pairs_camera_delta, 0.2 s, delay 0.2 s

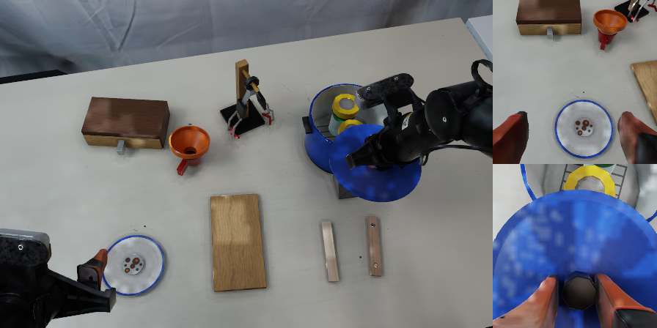R 214 -15 709, -14 22 97, 93 -32 20, 23. L -223 119 564, 10 -32 94, 99 11 -7, 65. Camera 743, 0 -52 -86

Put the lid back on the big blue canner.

R: position x=-6 y=-48 z=+24 rotation rx=+0.5 ry=+1.7 rz=+2.3 grip=-14 | L: position x=+0 y=+0 z=+0 grip=+1
